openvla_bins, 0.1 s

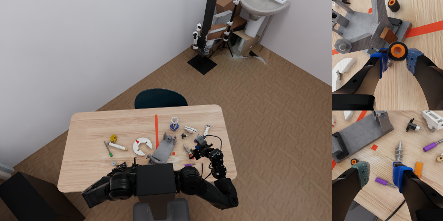R 165 228 1172, -45 0 89, 82 -39 42, 32. L -129 369 1241, 80 -1 60, 4 100 -5, 26. Camera 1334, -1 -51 -86

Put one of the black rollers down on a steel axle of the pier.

128 128 128 128 128 128 85 132 127 125 136 132 138 0
